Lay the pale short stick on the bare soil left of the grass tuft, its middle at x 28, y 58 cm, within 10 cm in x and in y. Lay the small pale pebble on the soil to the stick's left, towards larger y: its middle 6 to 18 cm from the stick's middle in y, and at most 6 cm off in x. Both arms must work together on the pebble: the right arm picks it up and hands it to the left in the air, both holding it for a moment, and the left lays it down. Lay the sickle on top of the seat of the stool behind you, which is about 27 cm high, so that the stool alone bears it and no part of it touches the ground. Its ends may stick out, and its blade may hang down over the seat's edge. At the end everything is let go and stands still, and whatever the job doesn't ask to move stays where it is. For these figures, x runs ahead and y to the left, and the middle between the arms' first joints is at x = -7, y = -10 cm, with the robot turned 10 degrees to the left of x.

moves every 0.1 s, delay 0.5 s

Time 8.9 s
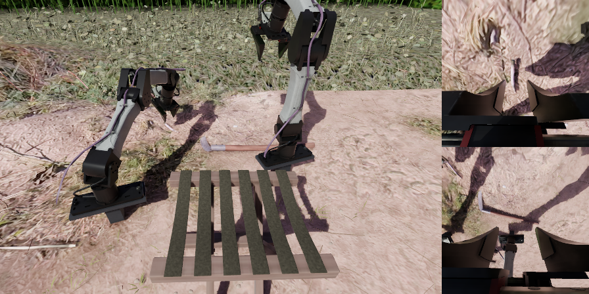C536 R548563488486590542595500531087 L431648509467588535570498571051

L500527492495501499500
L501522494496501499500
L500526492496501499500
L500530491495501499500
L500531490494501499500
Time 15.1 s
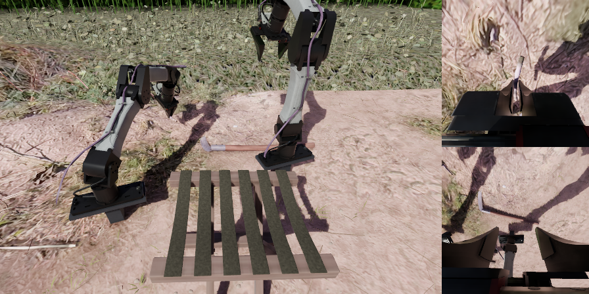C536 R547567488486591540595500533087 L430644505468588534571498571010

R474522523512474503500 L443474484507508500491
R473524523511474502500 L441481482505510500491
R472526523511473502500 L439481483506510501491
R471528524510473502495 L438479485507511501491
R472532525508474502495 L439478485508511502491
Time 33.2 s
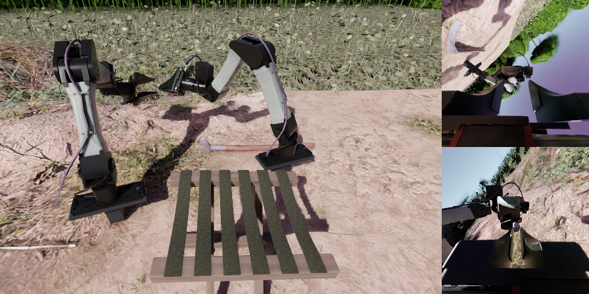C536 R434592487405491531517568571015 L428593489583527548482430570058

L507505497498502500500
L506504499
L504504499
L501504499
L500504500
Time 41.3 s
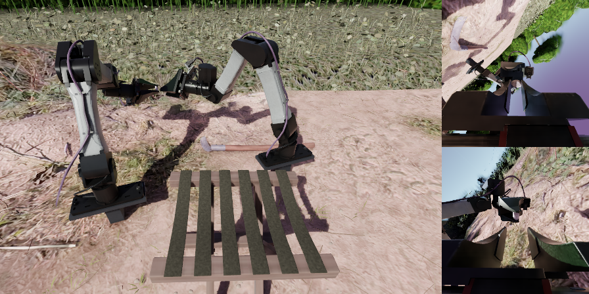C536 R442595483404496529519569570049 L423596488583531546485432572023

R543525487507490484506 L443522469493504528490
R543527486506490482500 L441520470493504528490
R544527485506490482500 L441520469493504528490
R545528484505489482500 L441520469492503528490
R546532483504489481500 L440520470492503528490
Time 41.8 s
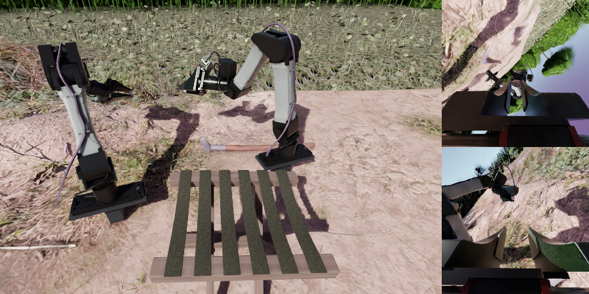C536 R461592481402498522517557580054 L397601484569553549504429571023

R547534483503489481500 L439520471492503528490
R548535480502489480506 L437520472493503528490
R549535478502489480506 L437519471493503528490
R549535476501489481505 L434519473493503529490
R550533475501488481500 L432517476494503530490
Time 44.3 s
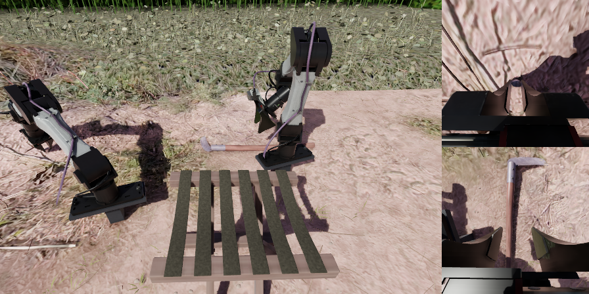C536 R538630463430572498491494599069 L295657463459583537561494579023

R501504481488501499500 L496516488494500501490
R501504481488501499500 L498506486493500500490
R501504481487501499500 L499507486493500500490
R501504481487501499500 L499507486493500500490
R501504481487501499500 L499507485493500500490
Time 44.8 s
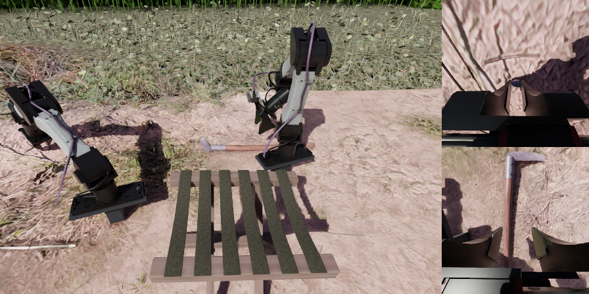C536 R538631464431572499490492599069 L292656465455580540561495579023

R502504481487501499500 L499507485493500500490
R502503481488501499500 L499508486493500500490
R501502482489501499500 L499507486493500500490
R501501483489501499500 L499507485493500500490
R501500483489501499500 L499508485492500500490
R501500483490501499500 L499508485492500500490
R500500483490501500500 L499508485493500500490
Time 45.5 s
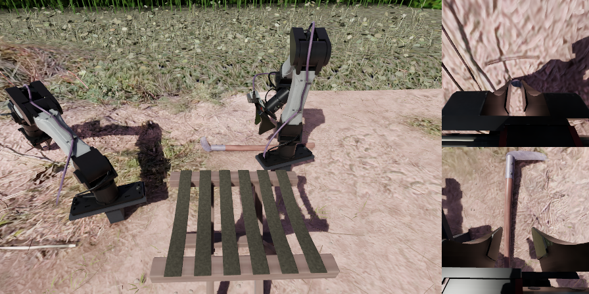C536 R538632463431573498490494599069 L291656465455579541561495579023

R500500483490501500500 L499507486493500500490
R500500483490501500500 L499507486493500500490
R500500483490501500500 L499507486493500500490
R500500483490501500500 L499507486493500500490
R500500483490501500500 L499507485493500500490
R500500483490501500500 L499507486493500500490
R500500483490501500500 L500507487493500499490
R500500483490501500500 L500507487494500499490
R500500483490501500500 L500507488494500499490
R500500484490501500500 L500507489495500499490
R500500487492501500500 L500507489495499499490
R500500491494501500500 L500507489495499499490
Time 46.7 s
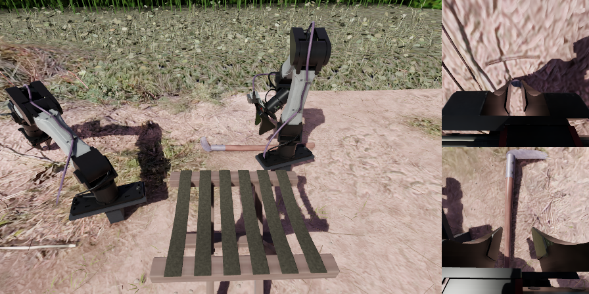C536 R538632463432573498490494599069 L291657465454579540562496578023

R500499493495501500500 L500507489495499499490
R500499494496501500500 L500507489495499499490
R500499494496501500500 L500507489495499499490
R500499495496501500500 L500507489495499499490
R500499495496501500500 L501507490496499498490
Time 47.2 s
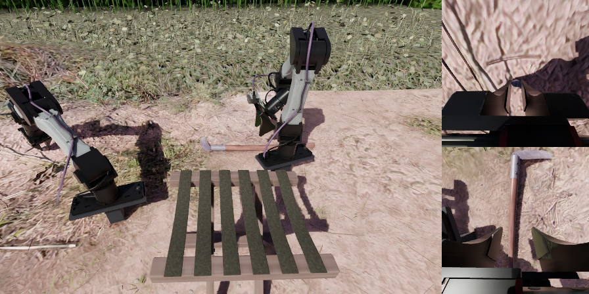C536 R538632460431573494490499599069 L291657465454580539562497578023

R501499495496501500500 L501506492497500498490
R501499495497501500500 L501506493498500498490
R500499496497501500500 L501506494
R500499496 L501506494
R501499496 L501506494
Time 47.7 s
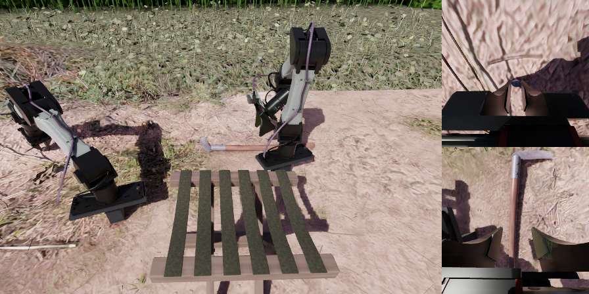C536 R538632460431572493490500599069 L291657464454580538562499579023

R501499496497501500500 L501506494
R501499496 L501506494
R500499496 L501506494
R500499496 L501506494
R501499496 L501506494
R501499496 L501506494
R503514495497501497500 L501504496499500498507
R505529493498502495500 L501503498
R507542492499502492500 L501501500500500499500
R506535500502502493500
R505531510505501495500 L500499500501500500514
R502528515506501497500 L500498500501500500511
R501528512505500498500 L500498500500500500507
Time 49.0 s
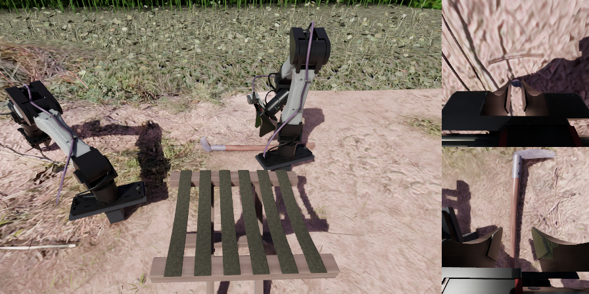C536 R539635457432573491490503599069 L291657463454581537562500579023

R500525511505500498500 L500497500500500500511
R500520512506500499500 L500496500501500500511
R500516511506500499500 L501496500501500500508
R500513509505500499500 L501496500
R500512508504500499500 L501495500
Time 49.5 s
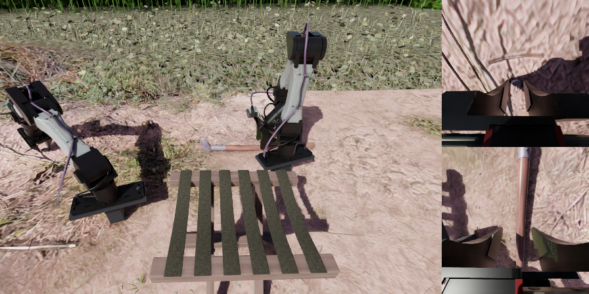C536 R540648454436576489492508599069 L291657463454581537562500579034

R500511507503500499500 L501495501
R499510506 L501495500
R500507505 L501496500
R501505504 L501496501
R502505503 L501496501
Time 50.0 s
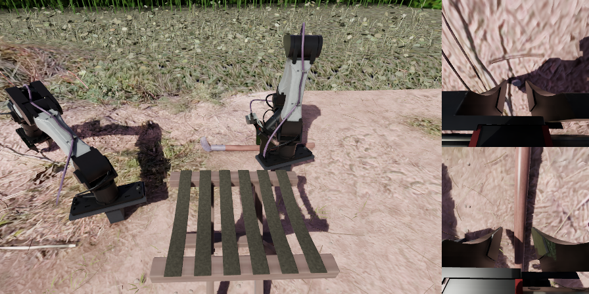C536 R541654456436577491492505600069 L291657463454581536562500579045

R502505503 L501496500
R502505503 L501496500
R502505503 L501496500
R502505503 L501496500
R502505503 L501496500
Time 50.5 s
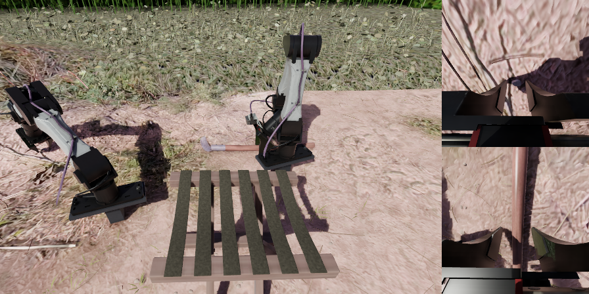C536 R540654456435576493493504600069 L291657463454581537562500579045

R502505503 L501496500
R502505503 L501496500
R502505503 L501496500
R502505503 L501496500
R502505503 L501496500
R502505503 L500496500
R502505503 L500496501
R501503500500500499500 L500498500
R501501497499500500500 L500501500
R501501497499500500460
R501501497499500500460
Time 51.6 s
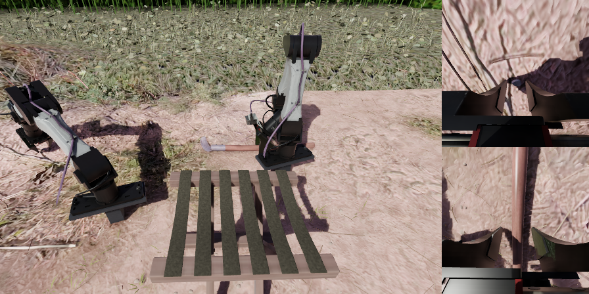C536 R540654456435576493493504600069 L291657463453580537562500579045

R500500497499499500460 L497487502502500501500
R500499497499499500469 L494474504503500503500
R500498495498500500474 L490454507505500506500
R500497495498500500474 L486434510508500509500
R500488494498500501474 L482414514510500513500
R501479493 L479398518513501516500
R501463491498500503490 L480392518514501517500
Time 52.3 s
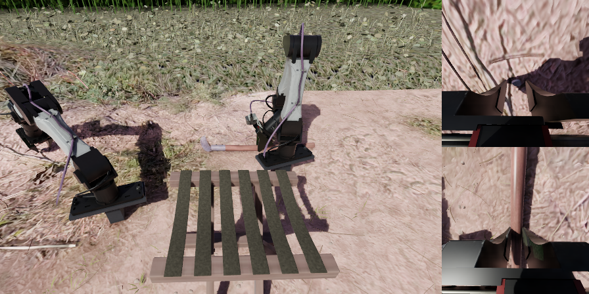C536 R540654457435576493493503600026 L291657463453580537562500579045

R500451491498500506490 L484395516513501517500
R499441492498500508490 L488422512510501513500
R498435493498499509490 L491447510507501509500
R495437491497499510490 L494477508504501505500
R493440488496499511490 L496494507502501502500
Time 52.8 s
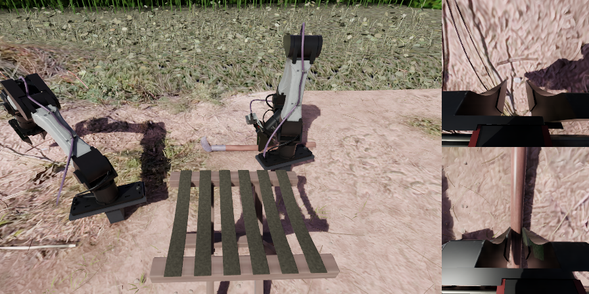C536 R541652456437577492492504600026 L288638464447575541561500579045

R491456488496499511490 L495493507502501503500
R489468490497499510490 L495492508502501503500
R489477494499500509490 L495492508503501503500
R490480499500501508490 L495492508503501503500
R491481503502501507490 L494492508503501503500
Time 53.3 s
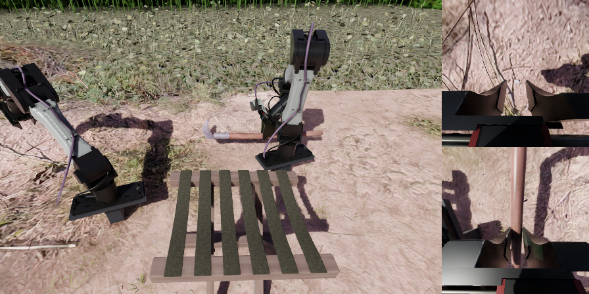C536 R544634455435576493492503600026 L286626465443569544561500579045

R491482505503501507490 L494492508503501503500
R491482505503501507490 L494492508503501503500
R491482505503501507490 L494492508503501503500
R491482505503501507490 L494492508503501503500
R491482505503501507490 L494492508503501503500
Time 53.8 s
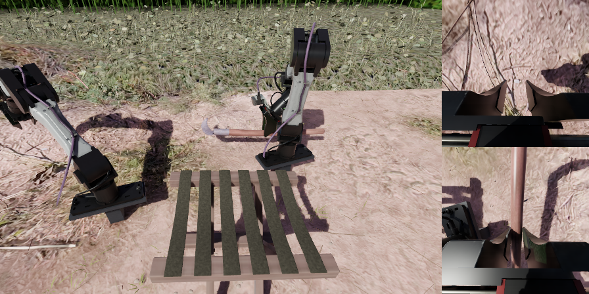C536 R543631451434574488491508599026 L286626465443570544561500579045

R491482505503501507490 L494492508503501503500
R492484504502501507490 L495493507502500503500
R494488502501501505490 L497496506502500502500
R496493500499501504490 L498498504
R498496499 L498498504
R498497500 L499499504
R499497501 L499499504
R499498501 L499499504
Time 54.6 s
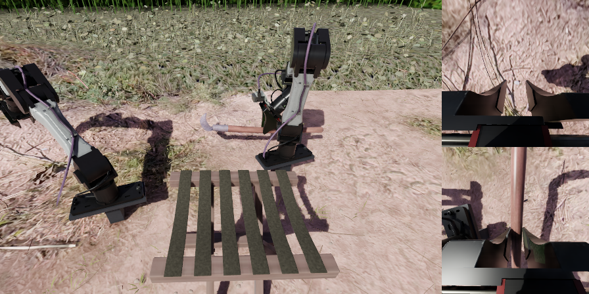C536 R542627453430571490491504599026 L285625466442568545561500579045

R499498501 L499498504
R499498501 L499498504
R499498501 L499499504
R499498501 L499499504
R499498501 L499499504
L499499504
L499499504
L499499504
L499499503
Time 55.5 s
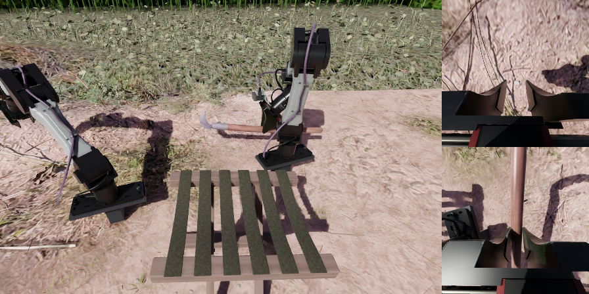C536 R541626453429570490491505599026 L285624466442568545561500579045

L500499503
L500498503
L500497503
L500497503
R484485490501495498490 L500497503
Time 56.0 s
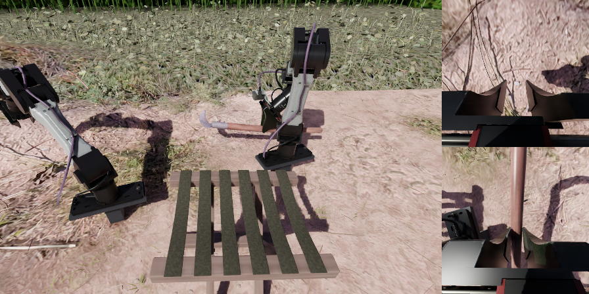C536 R541626453429570490491505600026 L285625466442568545561500579045

R469470480501490496490 L500497502
R458456471502486495490 L500497502
R457451465499487495490 L500497502
R462452461495490495490 L500497502
R465453461494492495490 L500498502
R469453461496493495490 L500498502
R472452462498493495490 L500497502
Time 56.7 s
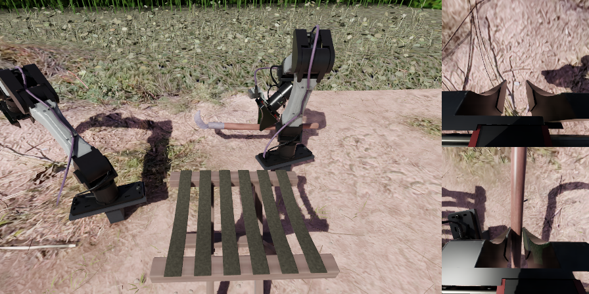C536 R533619449433572486478499597026 L285625466442568545561500579045

R476453461500493496490 L500498502
R477453462501494497490 L500498502
R479454461502494498490 L500498502
R479454460503494500490 L500498502
R479456459503494501490 L501498502
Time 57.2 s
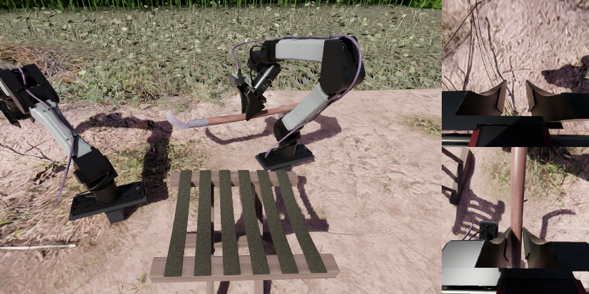C536 R518598431441573466454503588026 L285625466442567545561500579045

R477458458502495502490 L500498502
R475460456502495504490 L501498502
R472460453502494506490 L501498502
R471463448502494508490 L501498502
R468464445501493509490 L500498502
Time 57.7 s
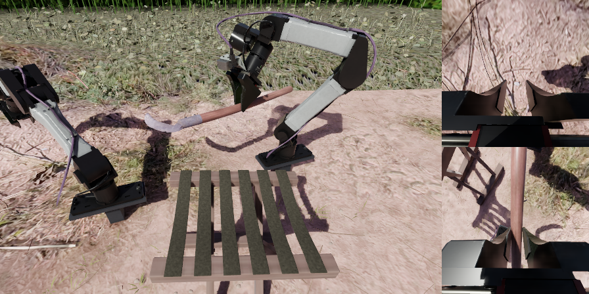C536 R513580410455575452434508575026 L285625466442567545561500579045

R468468441501494510490 L500498502
R466468437500494512490 L501498502
R469472433499494513490 L501499502
R471473429498494514490 L501499502
R473477426497495514490
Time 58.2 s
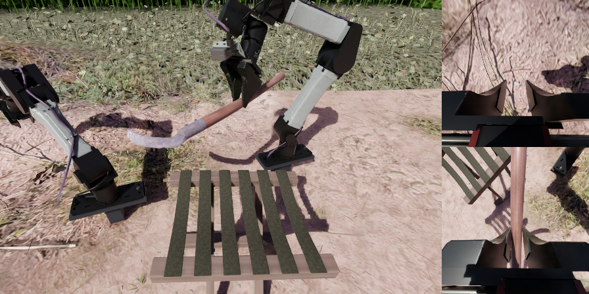C536 R511567387472577443419512557026 L285625466442567545561500579045

R474480423496495514490
R476491422495497514490
R477500421494498514490
R478511422492499514490
R476516421490499514490
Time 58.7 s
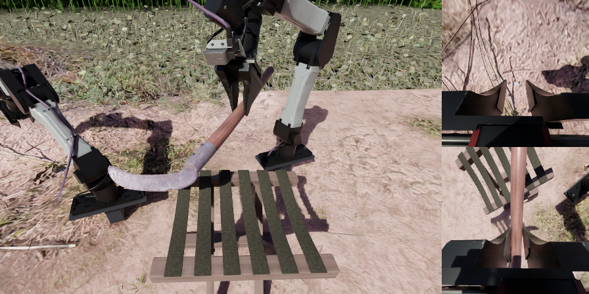C536 R509561362486580442409512539026 L285624467441567545561500579045

R474517429488501515490
R475521438488502515490
R477519449489504514490
R477513454488504514490
R475506460488505514490
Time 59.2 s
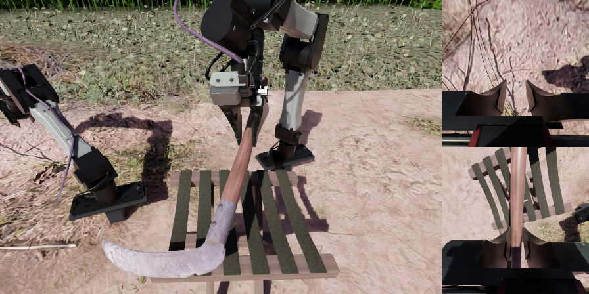C536 R512569338496583445404513525026 L285624467441567545561500579045

R475503466487505514490
R476503470488506514490
R477503473489505513490
R478499474489505513490
R481500477489505512490
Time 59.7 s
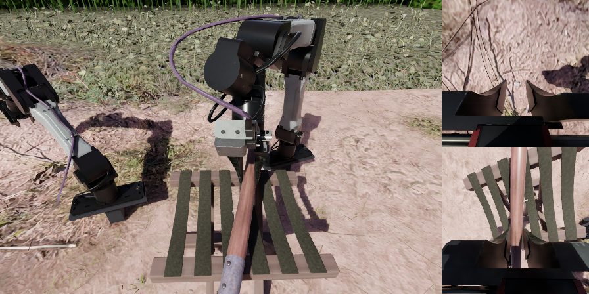C536 R512581327498583444403512522026 L285624467441567545561500579045

R482503479490505512490
R484504481491504511490
R484503481491504511490
R483506480491504511490
R482498480492504511490
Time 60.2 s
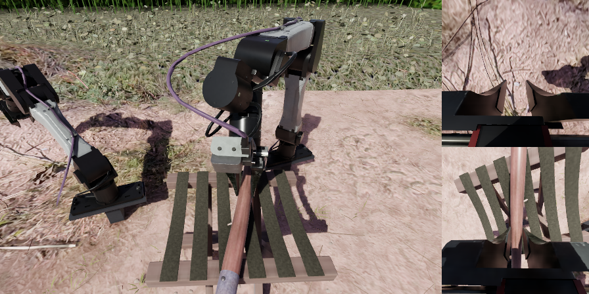C536 R510586325496582443403511522026 L285624467441567545561500579045

R481490479492505511490
R481490479493505511490
R481490479493505511490
R481490479493505511490
R481490478493505511490
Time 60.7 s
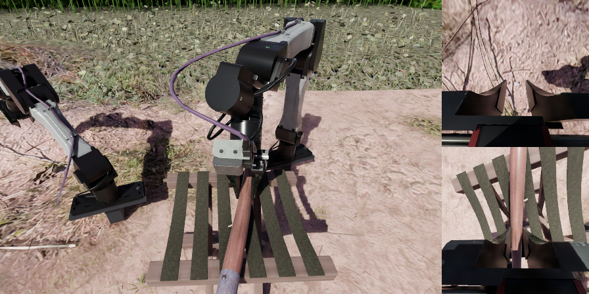C536 R511588325495581441403511522026 L285624467441567545561500579045

R481490478493505511490
R481490479493504510490
R482491480492504509490
R482491480492504509490
R483491480492504509490
R482491480492504509490
R482491480492504509490
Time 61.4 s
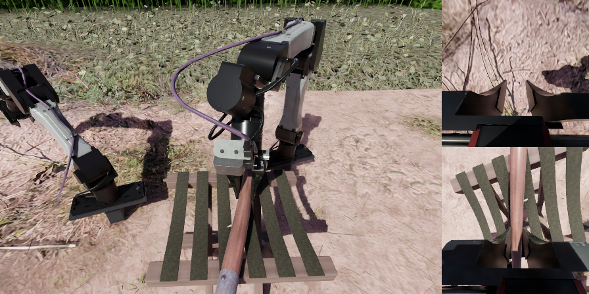C536 R510588325494581442403509523026 L285624467441567545561500579045

R482491480492504509490
R482491480492504509490
R482491480492504509490
R483491480492504509490
R484491480492503509490
R485491481492502508490
R486491482492501507490
R486491482492500507490
R486491482492500507490
R487491482492500506490
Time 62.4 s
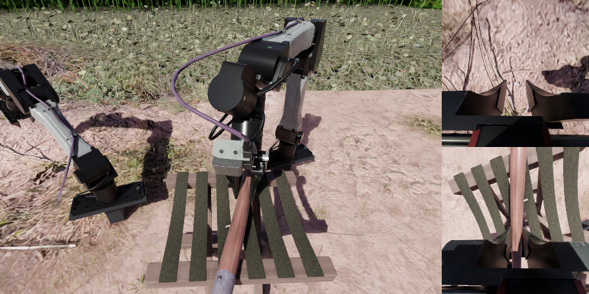C536 R509587325491581442403507525026 L285624467441567545561500579045

R487491482492500506490
R487491482492500507490
R487491483492500507490
R487491483492500506490
R487491483492500506490
R487491483492500506490
R487491483492500506490
R487491483492500506490
R487491483492500506490
R487491483492500506490
R488491484492500506490
R490491487493500506490
R493491491494500505490
R496492494495500504490
R498492496496499503490
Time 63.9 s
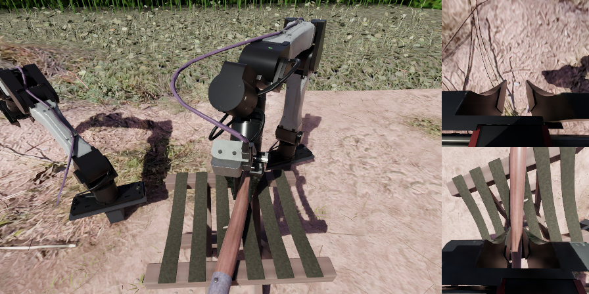C536 R508587323489580441404506526026 L285624467441567545561500579045

R500493498497499502490
R501494500
R501493500
R501493501
R501493501
